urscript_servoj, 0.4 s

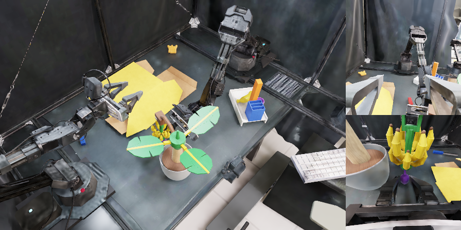R joints 15 36 16 35 -37 -23, -79 130 46, 12 94 -33, 99 -12 1, 26. L joints 3 -56 70 -1 -16 -3, 12 176 305, 4 -100 1, -99 -3 10, 63. Camera -510 512 918, 45 -44 -78, -71 -71 0
servoj([0.2662, 0.6279, 0.2792, 0.6132, -0.6510, -0.3983]) # right
rq_move(150) # right
servoj([0.0601, -0.9697, 1.2283, -0.0157, -0.2780, -0.0596]) # left
rq_move(0) # left

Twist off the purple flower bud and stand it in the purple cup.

servoj([0.3200, 0.6697, 0.2064, 0.8939, -0.7323, -0.5355]) # right
rq_move(181) # right
